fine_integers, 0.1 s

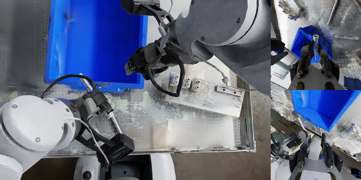R 388 -14 236, -13 49 -86, 22 -84 -50, 35. L 312 69 197, 19 -31 -93, -57 74 -36, 10. Camera 304 8 694, 8 -5 -100, -1 -100 5
38761,-1367,23630,-25942,-3353,865,3489,31194,6852,19719,-9617,28487,-5554,965

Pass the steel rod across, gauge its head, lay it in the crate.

38766,-1381,23625,-25949,-3348,858,3511,31638,2145,19972,-5917,29240,-7112,0
